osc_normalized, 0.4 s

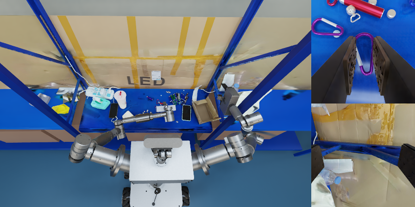R 397 -413 416, 92 2 -38, 38 -2 92, 78. L 464 -61 39, 46 4 -88, 9 -100 0, 16. Camera -196 48 1307, 49 -3 -87, -2 -100 2

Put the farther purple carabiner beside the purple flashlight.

[0.000, 0.000, 0.000, 0.000, 0.000, 0.000, -1.00, -0.026, 0.039, 0.034, 0.000, -0.001, -0.001, 0.77]
